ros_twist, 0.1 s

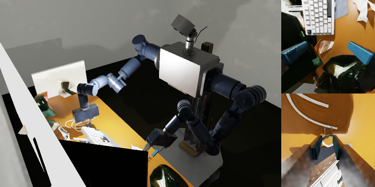R 584 -353 49, 1 7 -100, -99 16 0, 23. L 504 145 163, 57 -25 -78, -80 7 -60, 92. Base. Head -22 52. Camera 1096 774 1141, -54 -63 -56, -76 65 0

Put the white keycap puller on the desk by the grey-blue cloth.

right_twist: {linear: {x: -0.135, y: 0.003, z: 0.007}, angular: {x: 0.00, y: 0.00, z: 0.00}}
right_gripper: {position: 0.017}
left_twist: {linear: {x: 0.000, y: 0.000, z: 0.000}, angular: {x: 0.00, y: 0.00, z: 0.00}}
left_gripper: {position: 0.092}
cmd_vel: {linear: {x: 0.000, y: 0.000}, angular: {z: 0.00}}
head: {pan: 0.00, tilt: 0.00}
